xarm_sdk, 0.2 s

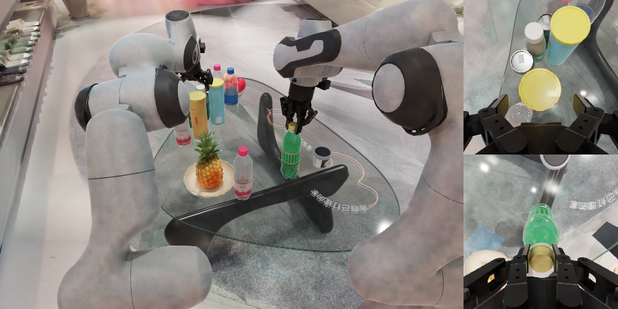R 554 -132 241, -13 10 -99, -77 -63 4, 27. L 812 199 243, 33 -5 -94, -17 -98 -1, 85. Camera -264 88 879, 74 -1 -68, -4 -100 -2
right.set_servo_cartesian([554.3, -132.1, 241.5, 178.0, 9.0, -51.0])
right.set_gripper_position(269)
left.set_servo_cartesian([812.2, 199.4, 242.9, -179.7, -19.4, -10.1])
left.set_gripper_position(845)

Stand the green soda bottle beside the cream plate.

right.set_servo_cartesian([558.0, -133.7, 245.1, 180.1, 9.9, -49.8])
right.set_gripper_position(0)
left.set_servo_cartesian([812.1, 199.4, 242.9, -179.7, -19.5, -10.0])
left.set_gripper_position(850)
